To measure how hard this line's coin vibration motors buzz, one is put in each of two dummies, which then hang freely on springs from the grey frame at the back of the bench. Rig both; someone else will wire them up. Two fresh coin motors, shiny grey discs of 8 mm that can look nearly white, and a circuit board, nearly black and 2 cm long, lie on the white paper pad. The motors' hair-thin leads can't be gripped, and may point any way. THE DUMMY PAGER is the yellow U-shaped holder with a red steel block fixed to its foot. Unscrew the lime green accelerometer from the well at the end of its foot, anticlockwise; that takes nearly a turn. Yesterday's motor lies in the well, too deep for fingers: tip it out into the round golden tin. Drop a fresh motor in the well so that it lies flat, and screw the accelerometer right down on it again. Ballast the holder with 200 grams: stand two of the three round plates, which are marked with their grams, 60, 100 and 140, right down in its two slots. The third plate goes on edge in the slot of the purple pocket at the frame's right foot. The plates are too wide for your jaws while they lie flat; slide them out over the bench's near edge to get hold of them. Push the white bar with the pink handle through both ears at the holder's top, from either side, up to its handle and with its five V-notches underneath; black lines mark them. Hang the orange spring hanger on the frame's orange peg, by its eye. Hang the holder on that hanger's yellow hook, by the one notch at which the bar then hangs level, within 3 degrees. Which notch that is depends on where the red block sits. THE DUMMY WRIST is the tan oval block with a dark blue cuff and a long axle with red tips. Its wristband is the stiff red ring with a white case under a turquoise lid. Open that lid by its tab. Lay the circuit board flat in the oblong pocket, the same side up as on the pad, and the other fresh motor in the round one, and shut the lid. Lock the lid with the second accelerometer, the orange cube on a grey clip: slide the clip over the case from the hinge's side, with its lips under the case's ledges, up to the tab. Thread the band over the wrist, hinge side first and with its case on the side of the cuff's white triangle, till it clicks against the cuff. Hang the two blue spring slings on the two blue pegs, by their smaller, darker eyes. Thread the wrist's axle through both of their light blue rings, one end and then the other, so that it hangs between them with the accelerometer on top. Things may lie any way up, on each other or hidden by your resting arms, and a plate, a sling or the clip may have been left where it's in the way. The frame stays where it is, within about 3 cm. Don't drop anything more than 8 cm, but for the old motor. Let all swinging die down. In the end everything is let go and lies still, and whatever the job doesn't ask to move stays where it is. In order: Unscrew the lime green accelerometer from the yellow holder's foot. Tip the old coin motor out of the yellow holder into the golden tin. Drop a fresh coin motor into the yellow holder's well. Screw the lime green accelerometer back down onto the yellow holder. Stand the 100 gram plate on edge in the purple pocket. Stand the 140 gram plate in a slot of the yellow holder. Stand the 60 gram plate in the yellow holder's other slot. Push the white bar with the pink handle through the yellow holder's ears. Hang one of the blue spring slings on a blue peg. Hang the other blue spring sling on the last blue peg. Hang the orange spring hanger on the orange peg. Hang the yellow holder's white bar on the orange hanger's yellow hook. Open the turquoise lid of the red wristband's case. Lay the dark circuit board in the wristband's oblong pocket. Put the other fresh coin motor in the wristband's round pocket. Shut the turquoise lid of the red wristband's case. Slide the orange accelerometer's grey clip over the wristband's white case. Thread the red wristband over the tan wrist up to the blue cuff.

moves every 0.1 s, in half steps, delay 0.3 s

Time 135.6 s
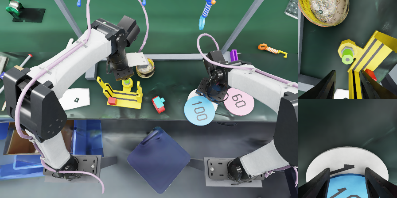C572 R561675308501600504587501452049 L475653322500600501536502407034

R500502473493498502500
R500502473494498500500
R500502476494498500500
R501502482
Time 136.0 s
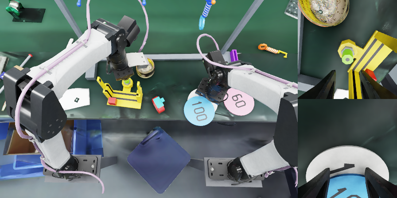C572 R561675308501600504587501451049 L475653322500600501536502407034

R502502489
R502502491
R502502491
R504502493
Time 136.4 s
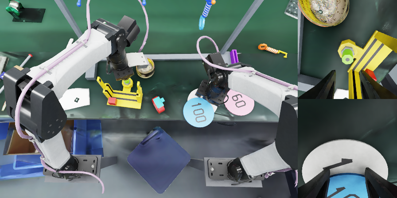C572 R561675306500600503588501452050 L475653322500600501536502407034

R503502494
R504502496
R503502497
R503502497
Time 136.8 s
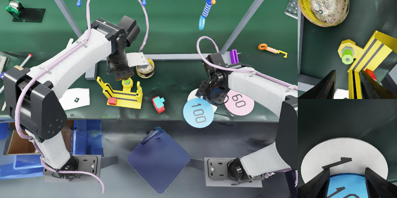C572 R561675305500600502588501452050 L475653322500600501536502407034

R503502497
R503502497
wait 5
R506498505
R510494512
R512478516
R511460524
R509440538506496497500
R506424549513492495500
R509422552522474482486
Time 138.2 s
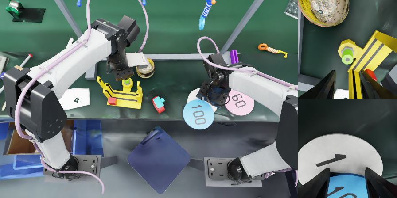C572 R562674303501600498588498452050 L475653322500600501536502407034

R515424549528456469486
R504430525533438455492
R486432509539426449500
R469444477540424444500
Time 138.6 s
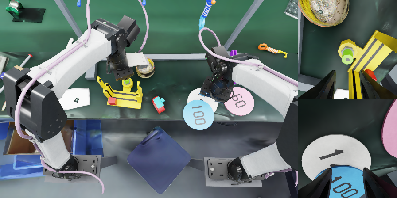C572 R564667305507600497591493458040 L475653322500600501536502407034

R461454456540426444500
R452464445540430447500
R446470440542436451500
R442478436543442456500
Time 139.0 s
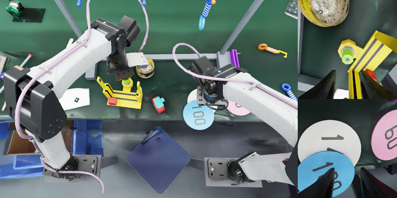C572 R560661298529595514596472495036 L475653322500600501536502407034

R439486431545446460500
R442500430542448463500
R445514430539448463500
R455528440540448466500
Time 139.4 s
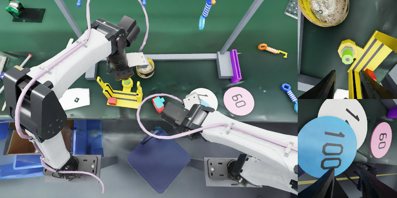C572 R551659282542581541577445531036 L475653322500600501536502407034

R459536447538446467500
R473546467534448472500
R478552483529450477500
R485550502522458488500
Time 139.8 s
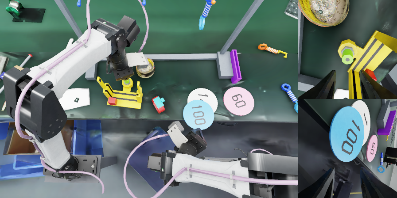C572 R545664267543562566544422544036 L475653322500600501536502407034

R481550512517464496500
R477538525512474505500
R476528535508482510500
R473518535503488514500
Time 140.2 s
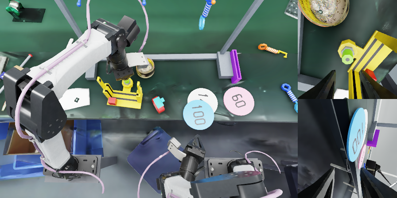C572 R547671264535543583513410542036 L475653322500600501536502407034

R472512534503492514500
R465506520504492517500
R461504510502494518500
R463502504502494518500
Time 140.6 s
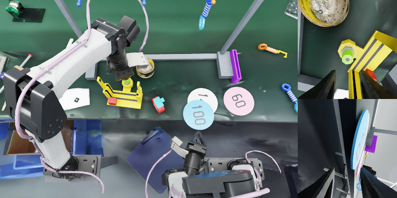C572 R549675268531540586506409540036 L475653322500600501536502407034

R466502504504496517500
R469500504504496517500
R469500504504498517500
R473500503502498515500
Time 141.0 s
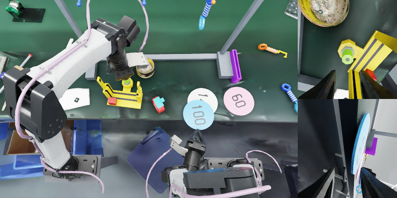C572 R548675270529540587505409541036 L475653322500600501536502407034

R479500502501500511500
R489500501502500507500
R496500502
hold
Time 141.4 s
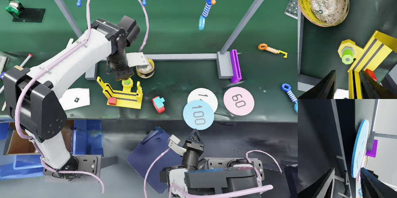C572 R545675270526541587509409540036 L475653322500600501536502407034

hold
hold
R497504497504498498500
R491508495508494500500
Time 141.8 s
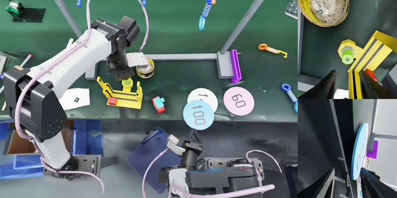C572 R544675270525541588511409539036 L475653322500600501536502407034

R495508506508494497500
R502506518508494497500
R507502531506496497500
R513502539504498496500
R510500542
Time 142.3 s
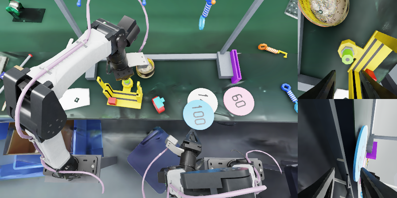C572 R543676270523539589512408537036 L475653322500600501536502407034

R502498542
R494484530501492499500
R489472517501492499500
R488460508500492497500
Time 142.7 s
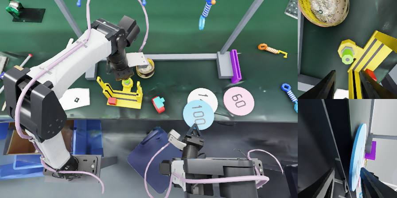C572 R546676276526537589511407535036 L475653322500600501536502407034

R495456506500494497500
R503456503500496492500
R511458502499496489500
R513466501501498487500
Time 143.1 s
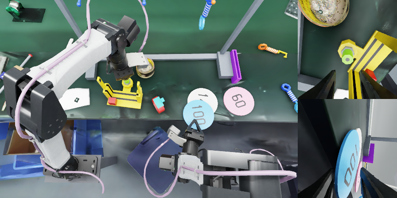C572 R545672280523538590514407535036 L475653322500600501536502407034

R510472501501498487500
R510484501501498487500
R504488501501498493500
R500490503
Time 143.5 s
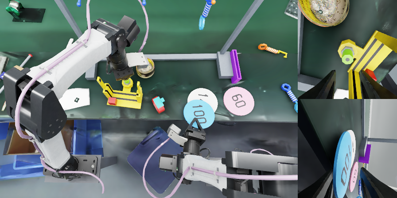C572 R545667280522538590514408536036 L475653322500600501536502407034

R500492503
R500492503
R501494501
R500494500
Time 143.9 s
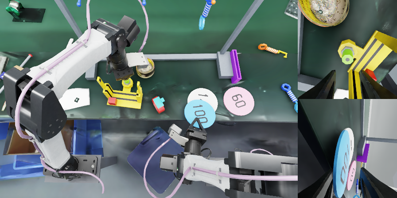C572 R545666280523538590512407536036 L475653322500600501536502407034

R501496501
hold
R500498500501500499463
R500500500500500500463
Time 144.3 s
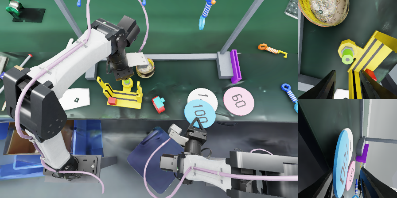C572 R545665280523537590511407536036 L475653322500600501536502407034

R500500500500500500485
hold
hold
hold
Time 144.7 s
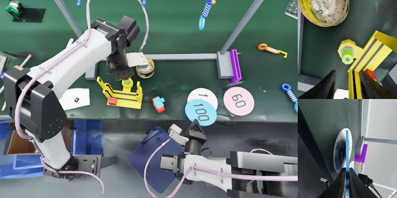C572 R545665280523536590509407535004 L475653322500600501536502407034

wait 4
R500490500
R501478499
R501452499496502502496
R503434500493502502496
R506428508489510509496
R515430516484518512496
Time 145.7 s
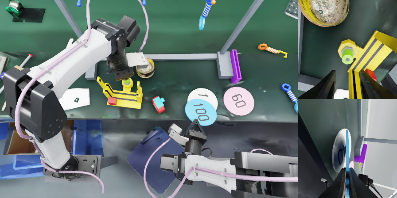C572 R545663280522537590511407535004 L475653322500600501536502407034

R522440523478526518496
R524444527474528522496
R530444535470532532496
R534442540466536540496
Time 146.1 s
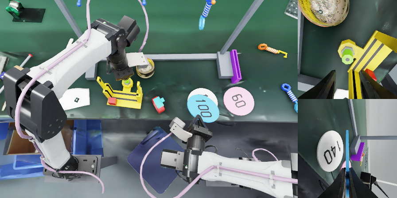C572 R545651283524542588524410537004 L475653322500600501536502407034

R543440548464538548496
R548440552461538554496
R558448558460536558496
R558452561460534561496
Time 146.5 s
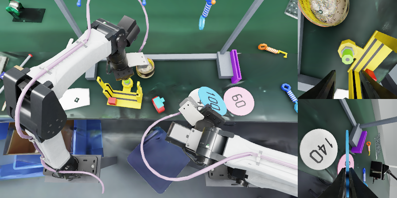C572 R552640290532557575551422537004 L475653322500600501536502407034

R560462568465528562496
R557468574466524564496
R556480584470520562496
R555484591473516562496
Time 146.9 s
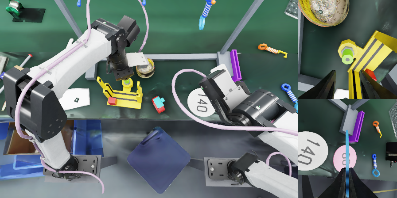C572 R569629301534577554580446526004 L475653322500600501536502407034

R551490601480512558496
R549494610485510554496
R530500609491506546496
R517504605493504540496
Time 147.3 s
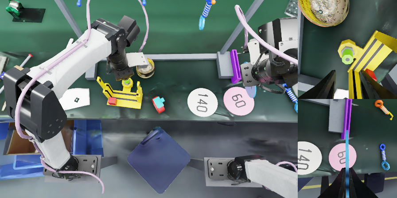C572 R586625313522591534596473510004 L475653322500600501536502407034

R496508596499498531496
R483508590501496525496
R473514571502496518496
R474518555503496514496
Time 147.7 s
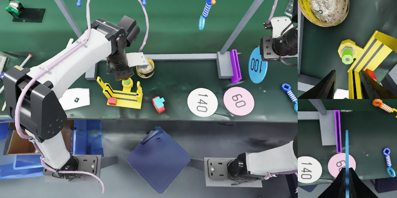C572 R597626330509596525600491500004 L475653322500600501536502407034

R475526537505496513496
R479530529506498511496
R479528526508498512496
R479528526509496511496
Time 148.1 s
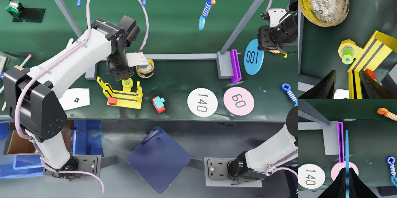C572 R597628338504597522600496500004 L475653322500600501536502407034

R480516528509496511496
R481506529510496509496
R481500529510496509496
R481500529510496509496
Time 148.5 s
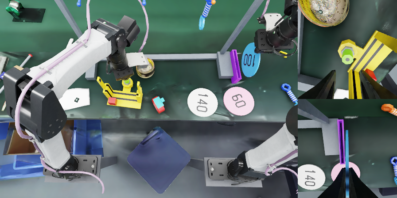C572 R597633338503598520600497500004 L475653322500600501536502407034

R480500528510496509496
R480500528510496509496
R483500525509498508496
R487502518506498505496
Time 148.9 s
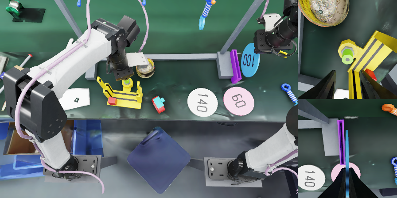C572 R597633338503598521600497500004 L475653322500600501536502407034

R492502512
R497502506
hold
hold
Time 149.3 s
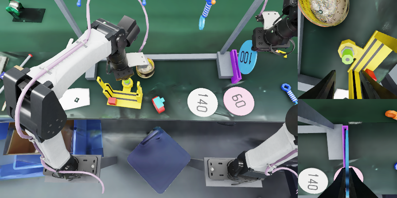C572 R595633341499597525600500502004 L475653322500600501536502407034

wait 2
R501502499
R500504500
R499508499500498500496
R499510499
R499514499
R497514497
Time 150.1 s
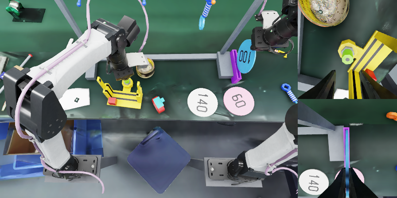C572 R595633342499597526600501502004 L475653322500600501536502407034

R496512496
R497510494
R497510494
R498510493
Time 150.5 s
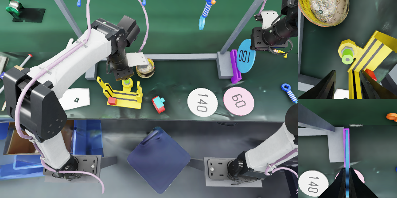C572 R594634342499596526600501502004 L475653322500600501536502407034

R498508493
R500506494
hold
hold
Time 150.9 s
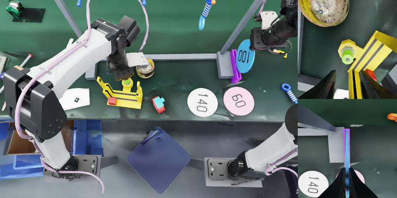C572 R594635342499597526600501502004 L475653322500600501536502407034

hold
R499502499
R499504499501498501496
R500506500
R500504500
